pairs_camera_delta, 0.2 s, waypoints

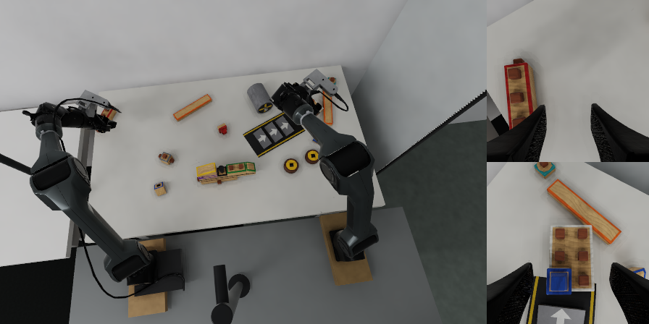R 219 -202 941, 42 3 91, 61 73 -30, 81. L -486 -142 960, 27 -6 96, 89 41 -22, 48. Camera 908, -2 -37 -93

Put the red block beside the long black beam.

R: position x=+0 y=+0 z=+0 rotation rx=+0.0 ry=+0.1 rz=+0.0 grip=+1 | L: position x=-29 y=-6 z=-10 rotation rx=+2.1 ry=-2.8 rz=-3.1 grip=+1
